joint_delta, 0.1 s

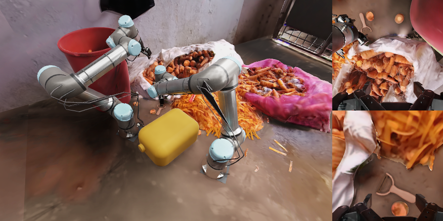R joints -17 -112 -101 -55 89 -53, 309 213 81, 3 3 -100, -81 -58 -4, 88. L joints 72 -125 112 -103 -83 -15, 377 373 405, 46 -2 -89, 2 100 -1, 87. Camera -554 -269 980, 63 32 -71, 45 -89 0

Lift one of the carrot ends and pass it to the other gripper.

R552446512521508602500
